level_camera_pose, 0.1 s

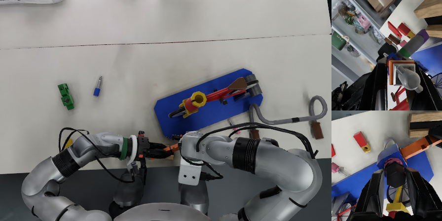R 55 738 22, 0 100 8, -100 -1 9, 22. L -7 782 1, 92 37 -9, -22 70 68, 13. Camera 862, -1 99 15, 100 1 0
R514684255500600508400499509022 L498695250592537491478570568013

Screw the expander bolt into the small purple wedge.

R514684255500600508400499509034 L498695250592537491478570568000
